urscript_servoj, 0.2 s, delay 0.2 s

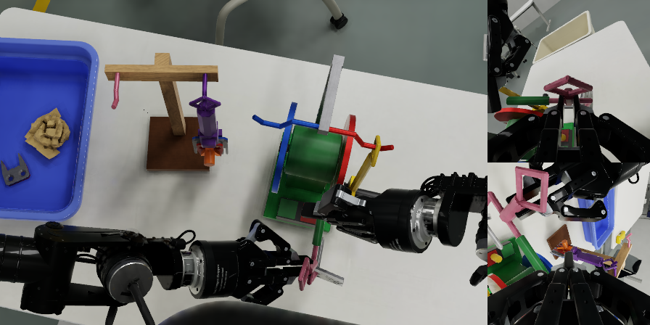R joints 70 -39 -5 94 -22 22 -8, 315 -3 271, 7 79 -61, 8 61 79, 0. L joints -39 34 -3 -111 -6 7 -4, 249 -10 216, 33 -85 -41, -85 -7 -53, 14. Camera 78 32 1034, 35 9 -93, 25 -97 0
servoj([1.2295, -0.6880, -0.0892, 1.6491, -0.3792, 0.3825, -0.1355]) # right
rq_move(255) # right
servoj([-0.6801, 0.5932, -0.0439, -1.9309, -0.1079, 0.1279, -0.0682]) # left
rq_move(216) # left

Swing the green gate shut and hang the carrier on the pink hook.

servoj([-0.6449, 0.5980, -0.0755, -1.9758, -0.1644, 0.1736, -0.1132]) # left
rq_move(255) # left
